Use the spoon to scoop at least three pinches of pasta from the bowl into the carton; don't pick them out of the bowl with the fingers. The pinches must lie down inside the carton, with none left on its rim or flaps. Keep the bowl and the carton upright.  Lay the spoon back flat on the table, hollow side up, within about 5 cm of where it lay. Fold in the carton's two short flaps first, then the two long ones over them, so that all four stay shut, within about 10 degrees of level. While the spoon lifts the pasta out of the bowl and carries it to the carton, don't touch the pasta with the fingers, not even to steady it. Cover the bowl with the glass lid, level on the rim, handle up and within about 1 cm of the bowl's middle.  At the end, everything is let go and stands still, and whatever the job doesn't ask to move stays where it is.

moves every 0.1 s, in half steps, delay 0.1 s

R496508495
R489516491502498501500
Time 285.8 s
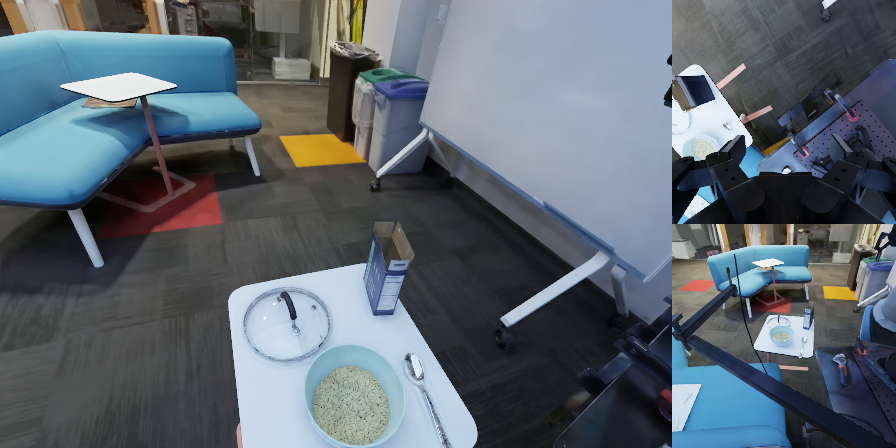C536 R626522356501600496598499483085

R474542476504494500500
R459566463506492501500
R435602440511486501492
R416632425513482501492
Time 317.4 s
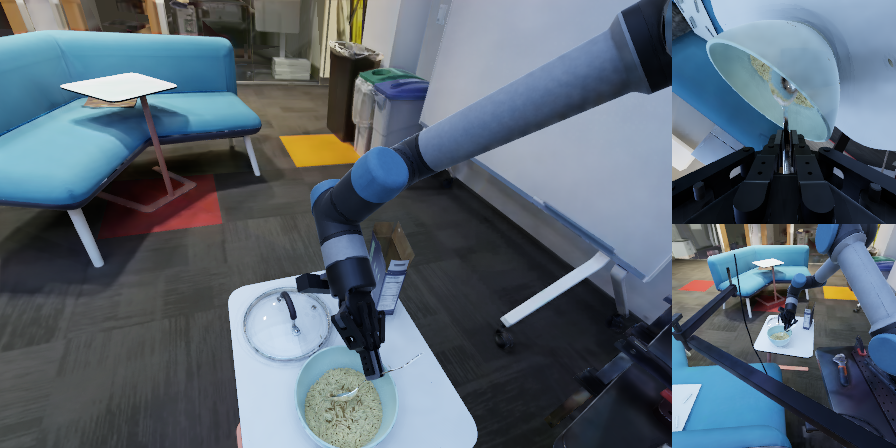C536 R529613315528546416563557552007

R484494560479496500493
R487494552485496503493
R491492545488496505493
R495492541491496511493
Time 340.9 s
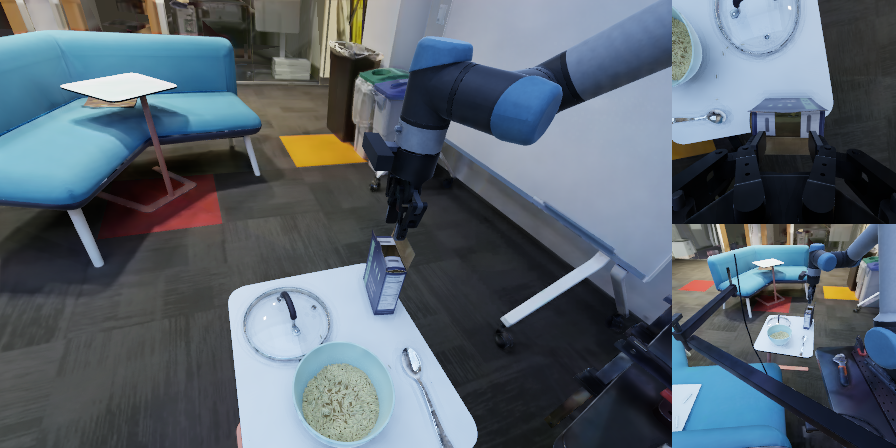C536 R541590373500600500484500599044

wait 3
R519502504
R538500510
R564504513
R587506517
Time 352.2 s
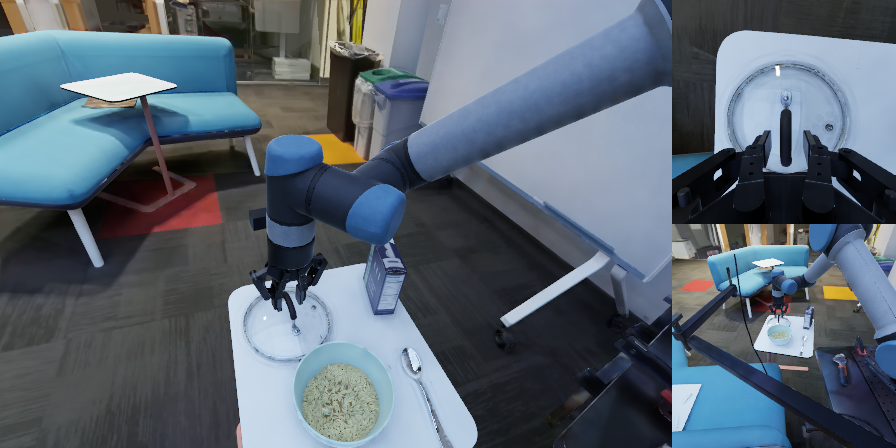C536 R494622351500600500588500547032

R501504498
hold
hold
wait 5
R502500501500500500471
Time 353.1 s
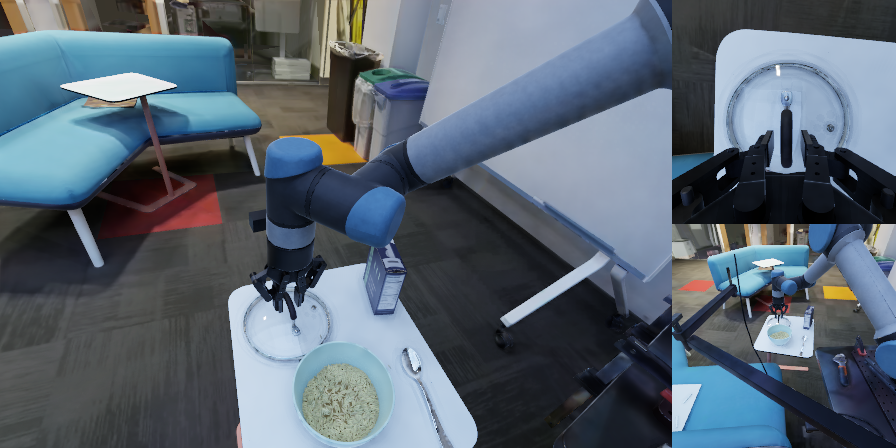C536 R494622351500600500588500547029

R502500501500500500471
R502500501500500500471
hold
R500492500500500500482
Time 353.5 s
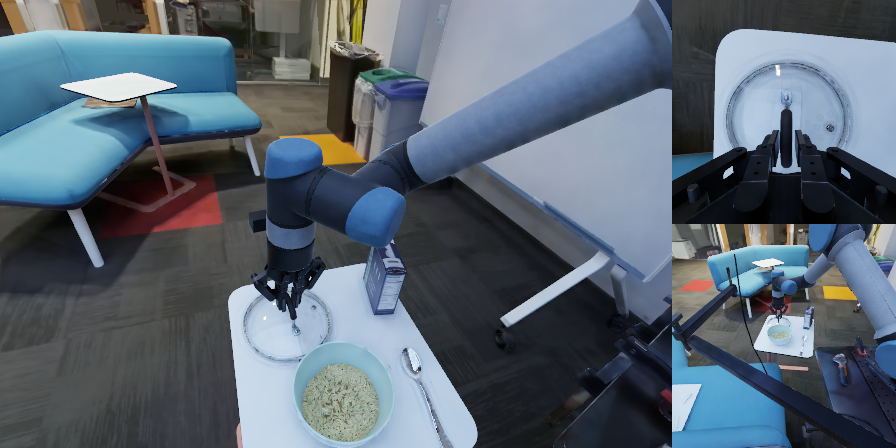C536 R494623351500600500588500547015

R500484500500500500488
R503458499500500500488
R505432496500500500488
R509398489
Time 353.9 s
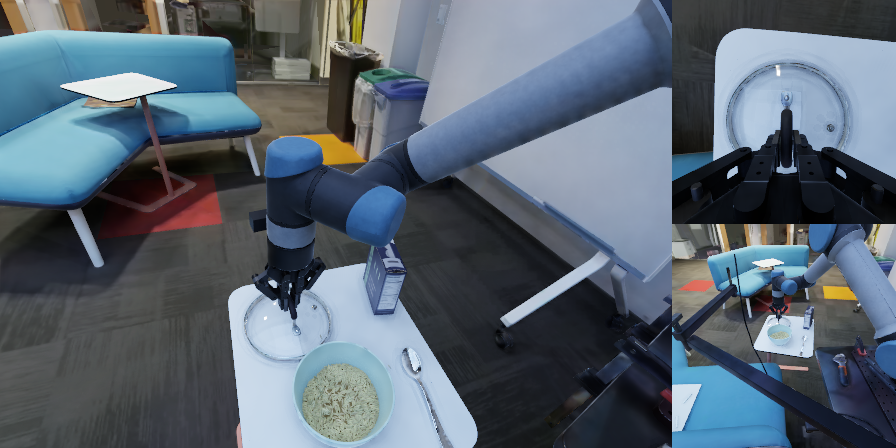C536 R495622350500600500588500547012

R512372479
R524366461
R535370442
R551396418
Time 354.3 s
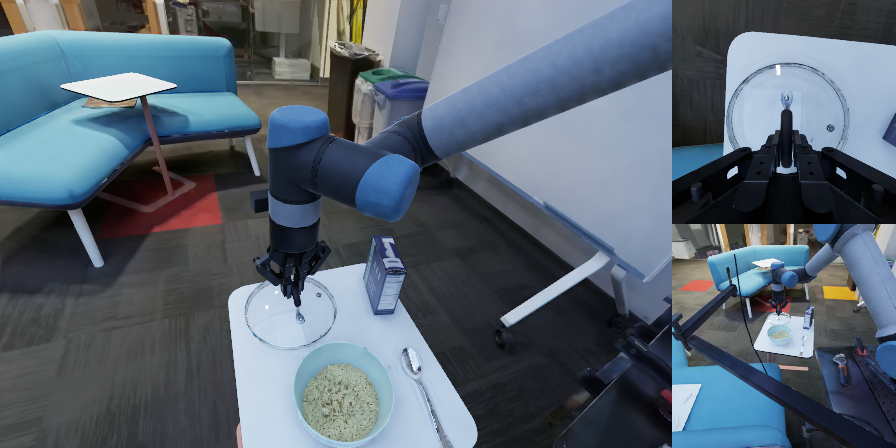C536 R496609348501600500588499548012

R564422398
R578454379
R586478365
R587494363
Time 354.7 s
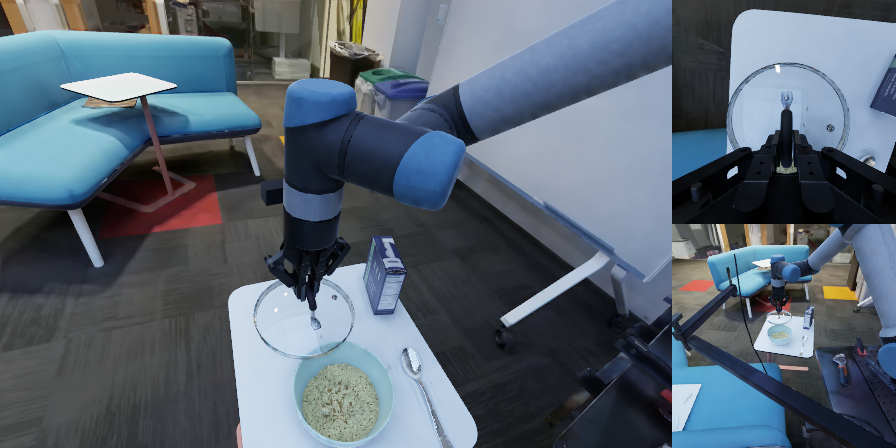C536 R504600337501600500588499548012

R586504365
R574506381
R565506397
R549502422
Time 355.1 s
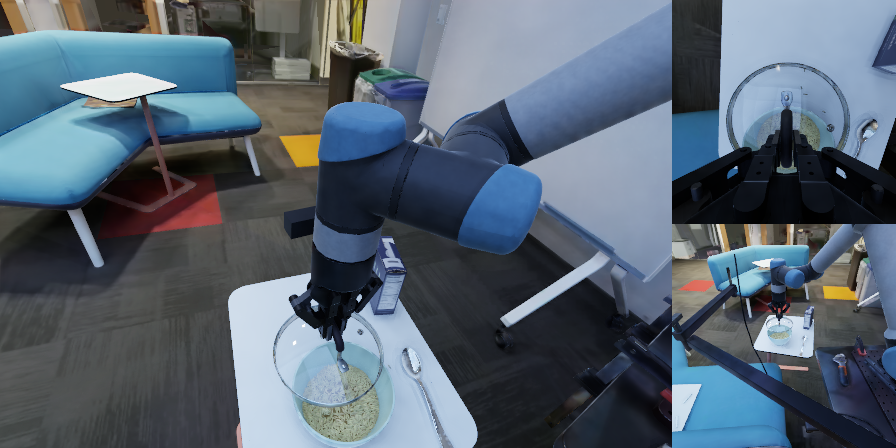C536 R514601321501600500588499548012

R535498442
R521496463
R512494479
R504492489
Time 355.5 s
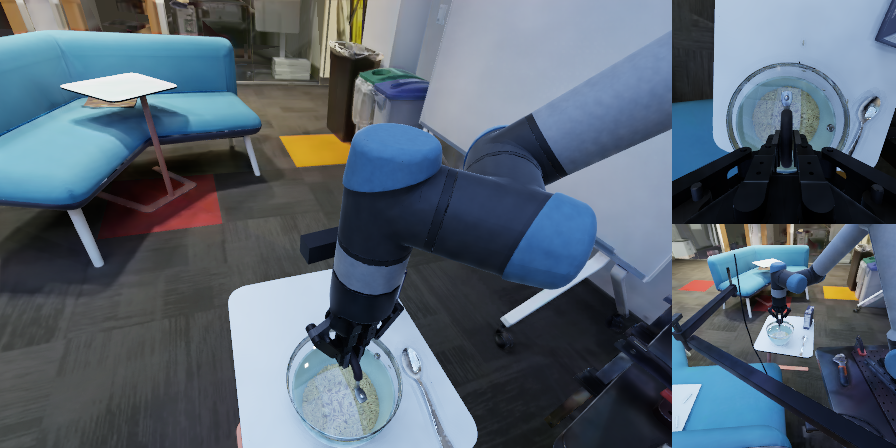C536 R519602313501600500588499548012

R500492496
R498490499
R497490501
R497492501
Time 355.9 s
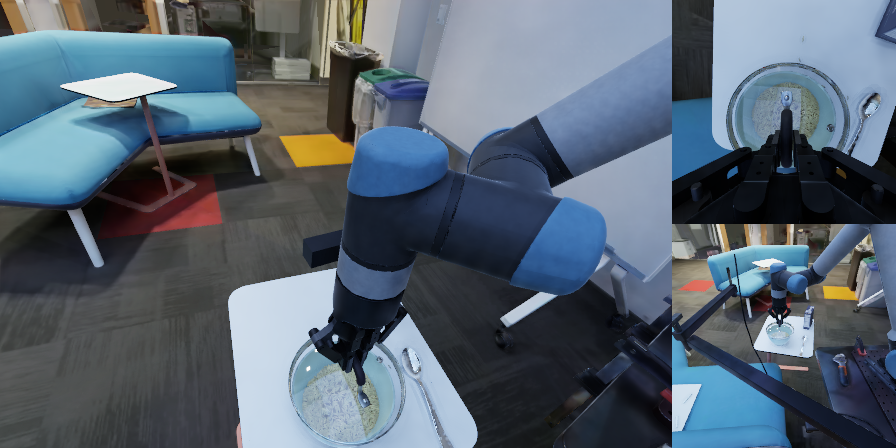C536 R520602312501600500588499548012

R497494501
R497496501
hold
hold
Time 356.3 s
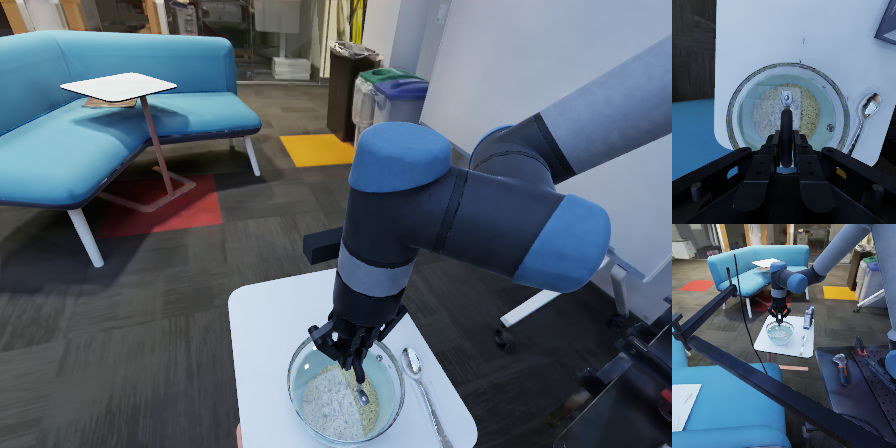C536 R519601312500600500588500547012

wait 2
R500504500
R500508500
R500514500
R500522500
R501528498
R501532498
R501530498
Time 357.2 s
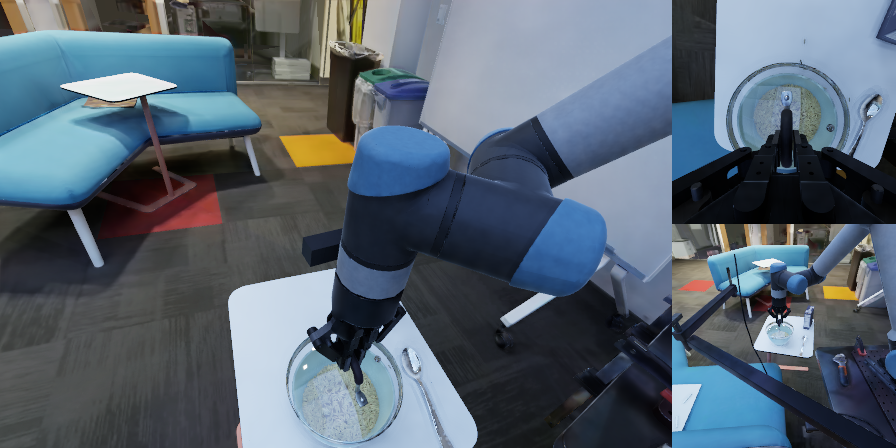C536 R519602312500600501588500547012

R504528498
R504522498
R505516498
R505514498
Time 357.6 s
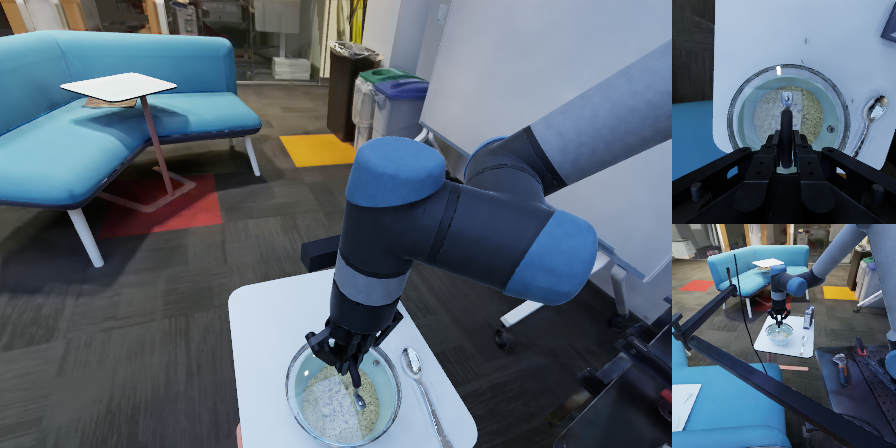C536 R519605312499600501588500547012

R505512498
R505510498
R505510498
R505508498
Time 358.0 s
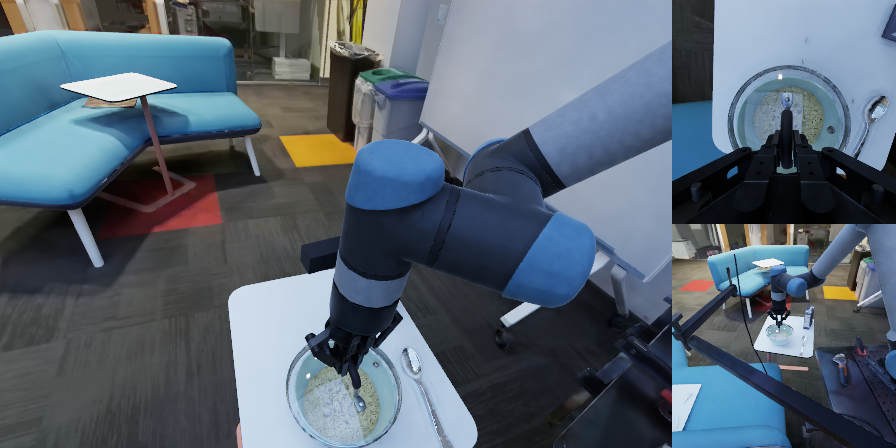C536 R519605312499600501588500547012

R506508497
R506508497499500497531
R506506497499500497531
R506506497499500497531
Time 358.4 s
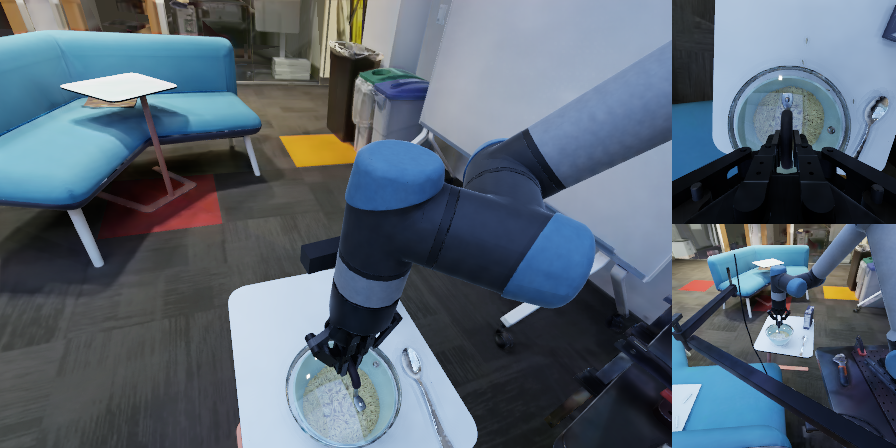C536 R519605312499600501588500547012

R506506497499500497531
R505494498499500497526
R505482498499500497510
R503452499500500500505
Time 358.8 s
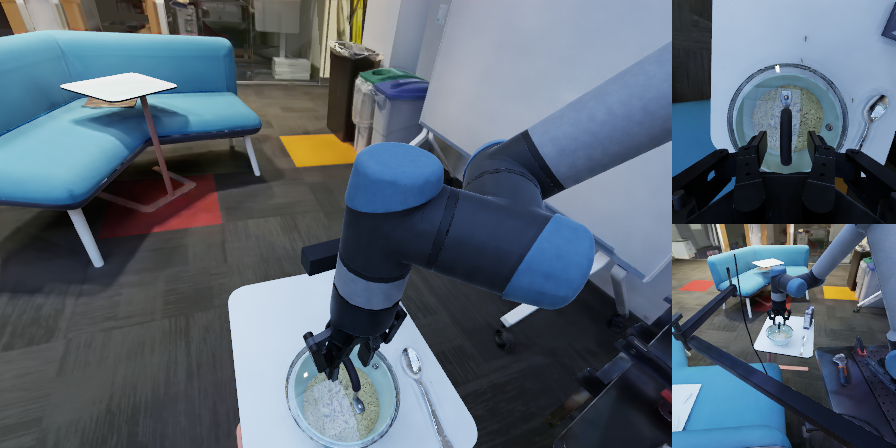C536 R519606312500600501588500547042

R500424500500500500505
R497406501501500503506
R495396502501500503506
R494408503501500503505
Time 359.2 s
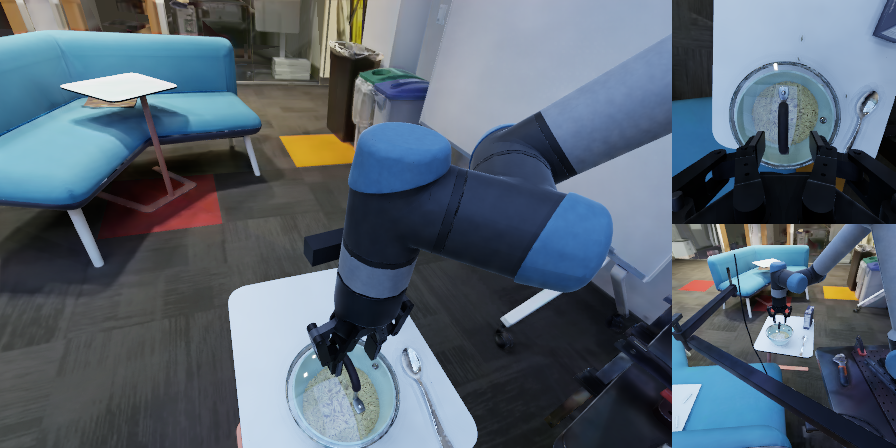C536 R520600311501600500588499547047

R494422503
R494444503
R494460503
R492474502
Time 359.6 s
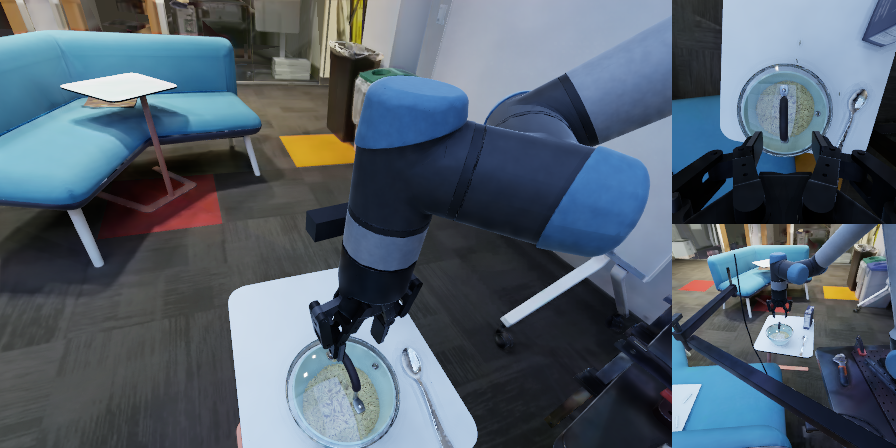C536 R520592311501600500588499547051

R492480502
R492484502
R492486502
R494486503
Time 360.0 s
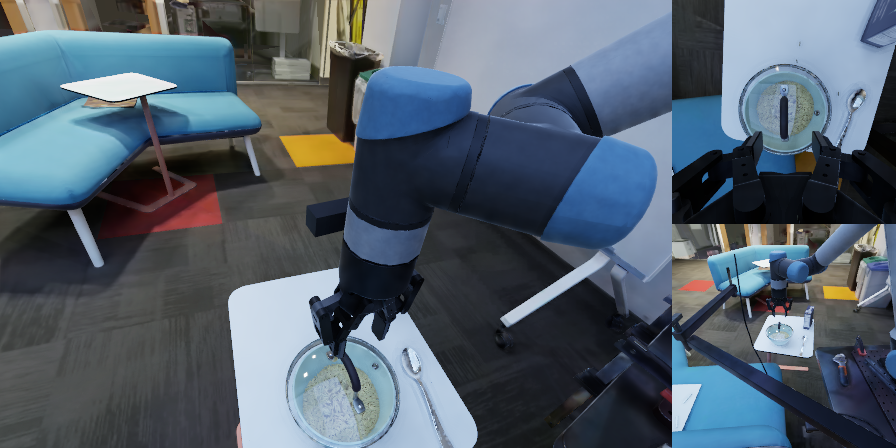C536 R520590311501600500588499547051

R495490502
R496494502
hold
hold
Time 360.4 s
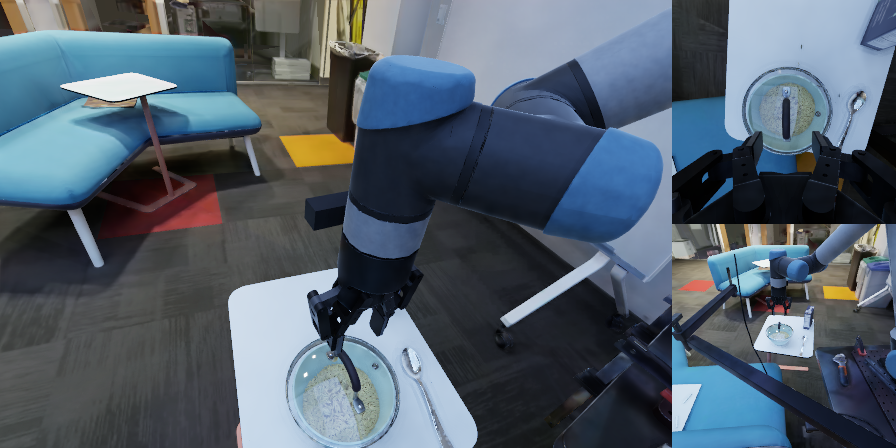C536 R519589312500600501588500547051

hold
hold
hold
hold
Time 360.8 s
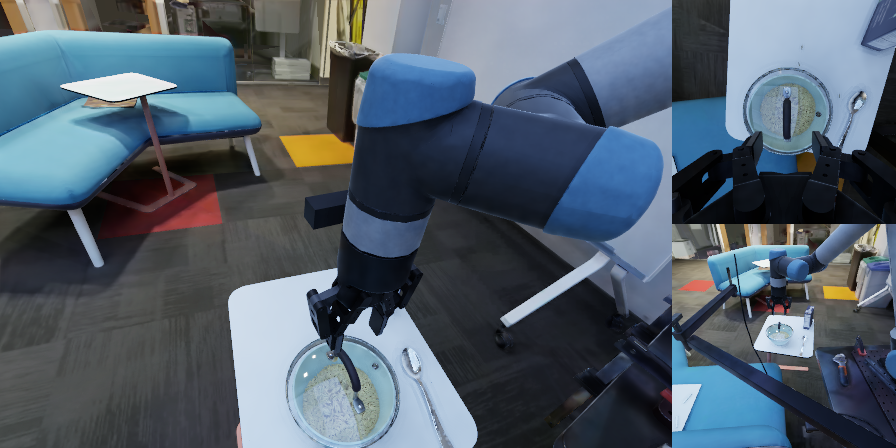C536 R519588312500600501588500547051

hold
hold
hold
hold
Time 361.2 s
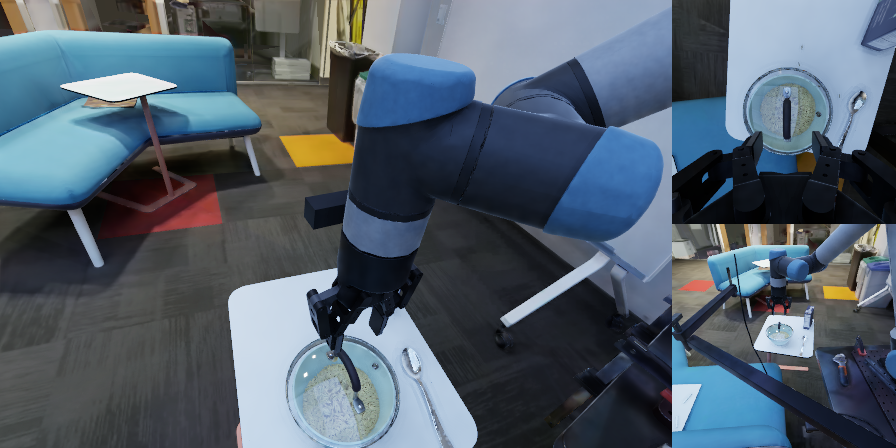C536 R519588312500600501588500547051

hold
hold
hold
hold
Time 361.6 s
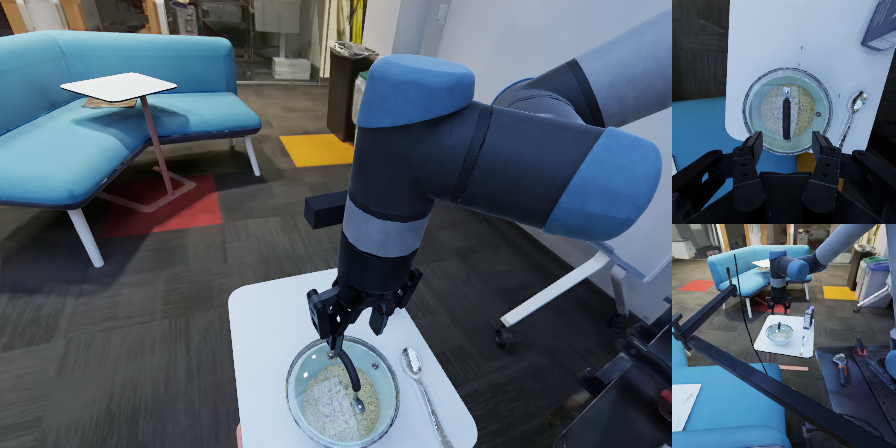C536 R519589312500600501588500547051

done
